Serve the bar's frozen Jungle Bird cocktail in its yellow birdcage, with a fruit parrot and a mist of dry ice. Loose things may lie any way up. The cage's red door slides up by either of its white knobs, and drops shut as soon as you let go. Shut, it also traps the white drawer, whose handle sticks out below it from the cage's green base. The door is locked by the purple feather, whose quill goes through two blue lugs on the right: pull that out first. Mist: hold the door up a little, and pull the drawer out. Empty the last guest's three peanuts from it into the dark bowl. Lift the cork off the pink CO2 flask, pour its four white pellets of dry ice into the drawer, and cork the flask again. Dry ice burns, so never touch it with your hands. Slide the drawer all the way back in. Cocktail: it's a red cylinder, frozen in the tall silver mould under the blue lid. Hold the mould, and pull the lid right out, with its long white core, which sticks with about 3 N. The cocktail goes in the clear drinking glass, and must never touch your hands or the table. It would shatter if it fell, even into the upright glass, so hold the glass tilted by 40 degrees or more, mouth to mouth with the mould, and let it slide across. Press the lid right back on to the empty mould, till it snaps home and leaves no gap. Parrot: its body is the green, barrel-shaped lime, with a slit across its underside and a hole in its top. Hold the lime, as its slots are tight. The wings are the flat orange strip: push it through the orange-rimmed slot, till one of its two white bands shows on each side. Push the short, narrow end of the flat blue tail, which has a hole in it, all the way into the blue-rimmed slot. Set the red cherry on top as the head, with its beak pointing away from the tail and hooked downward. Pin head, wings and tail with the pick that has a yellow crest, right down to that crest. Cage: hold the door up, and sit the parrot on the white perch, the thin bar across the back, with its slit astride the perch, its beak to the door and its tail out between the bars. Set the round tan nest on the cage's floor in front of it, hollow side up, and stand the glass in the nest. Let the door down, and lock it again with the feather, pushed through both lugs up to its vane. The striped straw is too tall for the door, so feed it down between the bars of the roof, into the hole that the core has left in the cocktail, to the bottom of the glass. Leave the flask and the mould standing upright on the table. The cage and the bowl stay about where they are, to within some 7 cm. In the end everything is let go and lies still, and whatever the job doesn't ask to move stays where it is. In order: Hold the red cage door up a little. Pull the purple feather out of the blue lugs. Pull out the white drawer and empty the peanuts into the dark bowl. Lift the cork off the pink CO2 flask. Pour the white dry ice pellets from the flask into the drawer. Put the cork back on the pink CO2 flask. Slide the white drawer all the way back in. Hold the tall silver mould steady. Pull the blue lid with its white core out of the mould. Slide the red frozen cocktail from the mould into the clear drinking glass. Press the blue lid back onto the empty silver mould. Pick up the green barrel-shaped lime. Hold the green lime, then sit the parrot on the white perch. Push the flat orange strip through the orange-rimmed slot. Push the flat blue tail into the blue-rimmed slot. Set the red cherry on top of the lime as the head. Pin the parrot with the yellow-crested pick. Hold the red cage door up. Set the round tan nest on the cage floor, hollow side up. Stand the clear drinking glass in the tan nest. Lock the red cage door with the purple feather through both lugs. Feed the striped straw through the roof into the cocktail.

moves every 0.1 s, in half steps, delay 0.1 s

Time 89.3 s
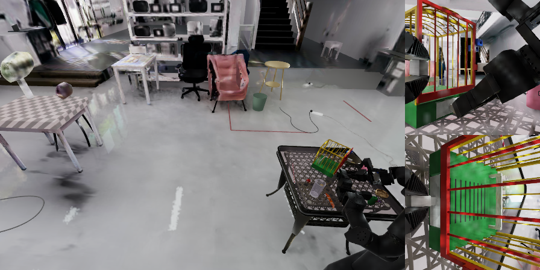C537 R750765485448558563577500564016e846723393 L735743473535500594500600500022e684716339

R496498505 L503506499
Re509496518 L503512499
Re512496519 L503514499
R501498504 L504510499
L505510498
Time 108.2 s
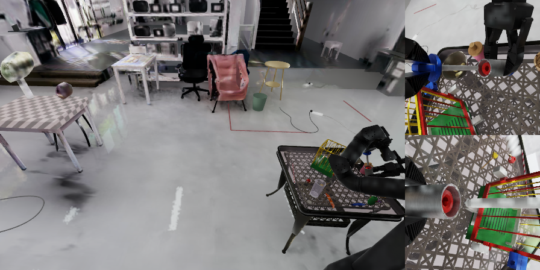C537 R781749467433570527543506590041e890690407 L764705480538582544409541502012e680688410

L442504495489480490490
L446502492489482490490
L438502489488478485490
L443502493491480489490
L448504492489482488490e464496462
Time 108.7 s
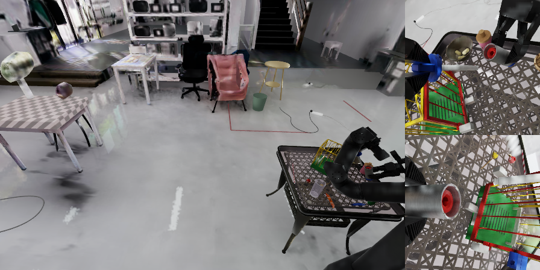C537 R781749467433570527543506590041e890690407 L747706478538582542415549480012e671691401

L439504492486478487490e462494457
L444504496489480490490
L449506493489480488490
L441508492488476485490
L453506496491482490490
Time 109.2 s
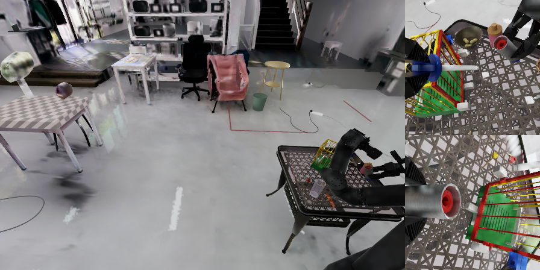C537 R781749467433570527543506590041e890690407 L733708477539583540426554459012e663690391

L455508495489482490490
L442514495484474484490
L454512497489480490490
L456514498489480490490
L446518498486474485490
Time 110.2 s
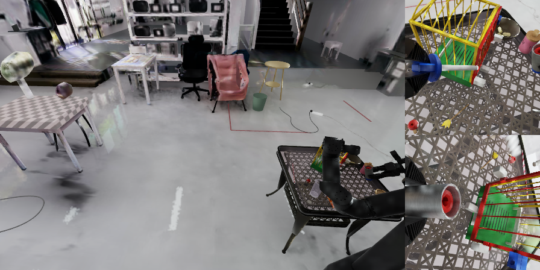C537 R781749467433570527543506590041e890690407 L705717475542583537468552421012e656691374

L451536502482470483490
L454540503483470481490
L456542504483468481490
L460546505482468483490
L465546505482470483490
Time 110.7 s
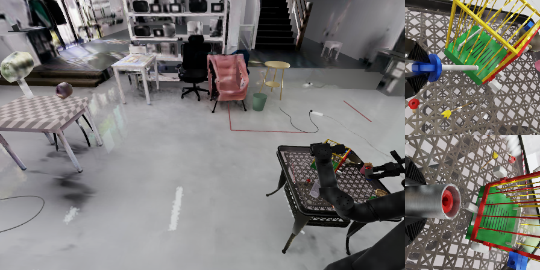C537 R781749467433570527543506590041e890690407 L692727475545582536499541409012e656693369

L470548507483470481490
L471550509483470481490
L476554509482470483490
L478556509482468483490
L482558511483470481490
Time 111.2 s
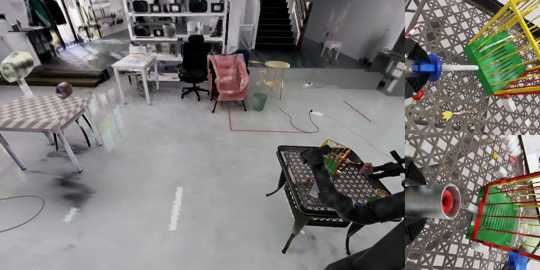C537 R781749467433570527543506590041e890690407 L684740477547581536530524407012e659697369

L483560511483470481490
L485558512482470483490
L488552511484474486490
L490536509489482490490
L495526509496488494490
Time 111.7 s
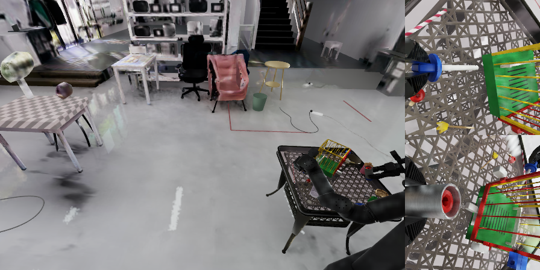C537 R781749467433570527543506590041e890690407 L680754479550579535554504416012e664702373

L497524508498492495490
L499524502498494495490
L499520502
L501516503499496497490
L501510503
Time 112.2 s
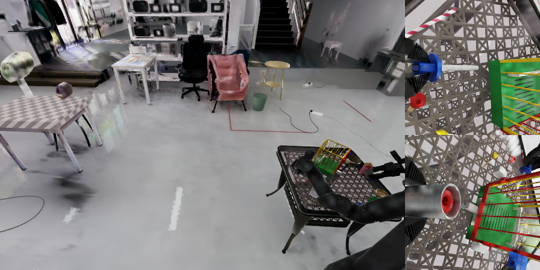C537 R781749467433570527543506590041e890690407 L679760480550578537559500419012e666703374

L502512501
L502514501
L504516501
L504514501
L504508501500500500526
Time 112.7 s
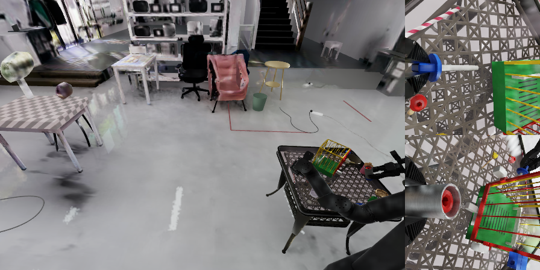C537 R781749467433570527543506590041e890690407 L679763480550578537559500420012e667704374

L502504501500500500526
L502502501500500500522
L502500501500500500508
hold
hold
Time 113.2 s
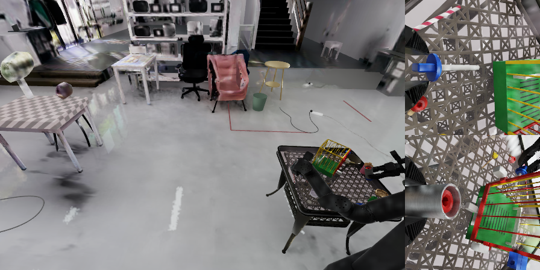C537 R781749467433570527543506590041e890690407 L679764480550578537559499420037e667704374

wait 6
L485476488
L466454476
L447458463503502499500
L448474455501506496500
L452486456501506498500
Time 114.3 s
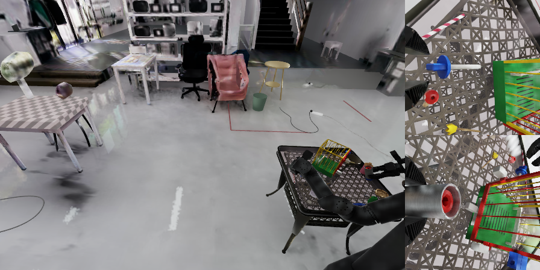C537 R781749467433570527543506590041e890690407 L673756475552577536558500418037e663701370

L452490456501506498540
L451492447502508494540
L445494445502508494537
L460498463499504497519
L473496457501508496508
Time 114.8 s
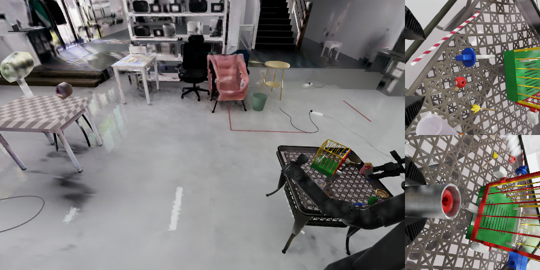C537 R781749467433570527543506590041e890690407 L661753464557575534552499415079e658697363

L476488441505514493500
L465490429502512494500
L479494457499508496500
L507494460500510494500
L533486452505514491500
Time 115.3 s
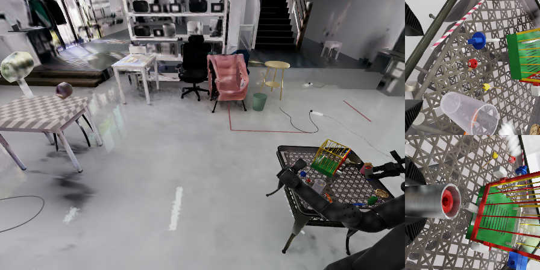C537 R781749467433570527543506590041e890690407 L657751451564571529543499410084e656694357

L536486445505516493500
L523492464501510496500
L524494479501506498500
L533494484501506498500
L532494486501506498500e493486483
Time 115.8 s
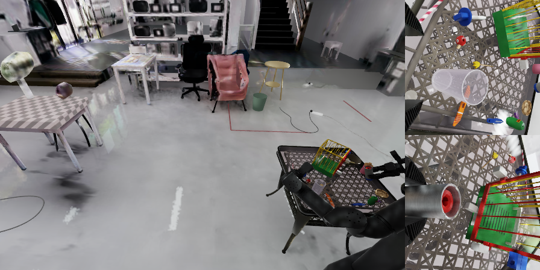C537 R781749467433570527543506590041e890690407 L665748443570567525534499406084e656693350

L525494488501506496500e491484489
L519498488
L516500491
L513498492500504500500
L513496494
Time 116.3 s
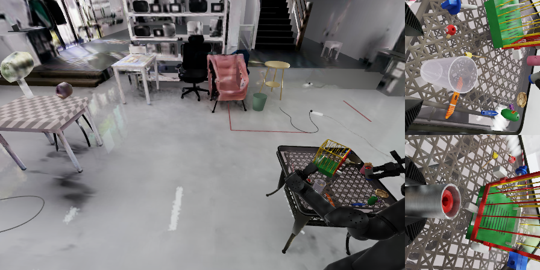C537 R781749467433570527543506590041e890690407 L671747440572565523531499405084e655691347

L513496492501504498500
L513498494
L508498494
L503498497
hold
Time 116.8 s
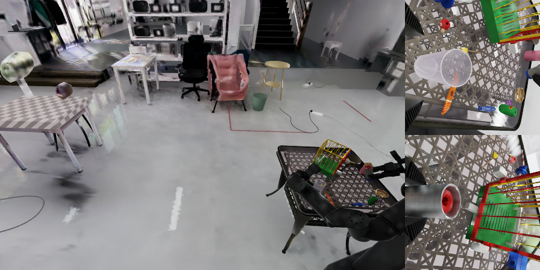C537 R781749467433570527543506590041e890690407 L674746439573565521528500404084e655691346

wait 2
L517516506
L532530511
L535528508
L526520509501502498500
L522518510
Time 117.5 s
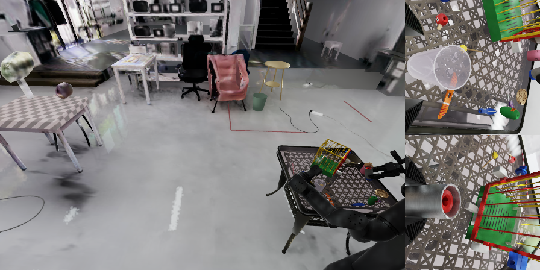C537 R781749467433570527543506590041e890690407 L680752441573565521528499404084e657693347

L520516509
L514512507
L511508504
L509508503
L511508504
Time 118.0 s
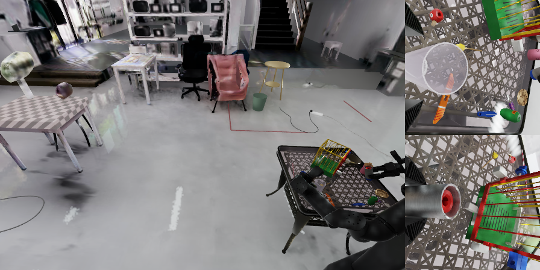C537 R781749467433570527543506590041e890690407 L683755442574564521528499404084e658696348

L513508505
L511508506
L509506505
L505502504501500498460
L501500503501500498460
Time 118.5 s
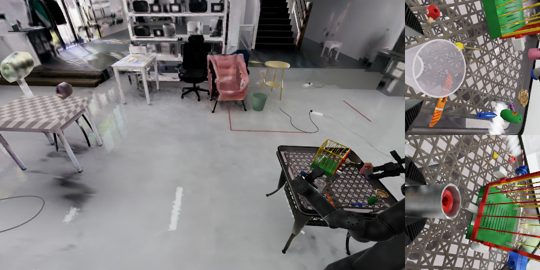C537 R781749467433570527543506590041e890690407 L686757442574564521528499404081e659697348

L499500502500500500460
L500500500500500500460
L500498500500500500460
L500498500500500500460
L500500500502500501460
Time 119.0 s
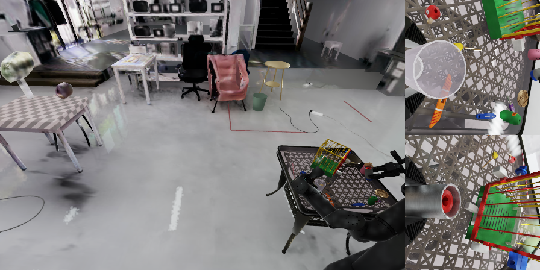C537 R781749467433570527543506590041e890690407 L686757443574564521528499404055e659697348

hold
hold
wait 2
R485488499513494498490 L500476500
R468474500529486495490 L503452499498500499490
R458468492535482497490 L518444496489502496490
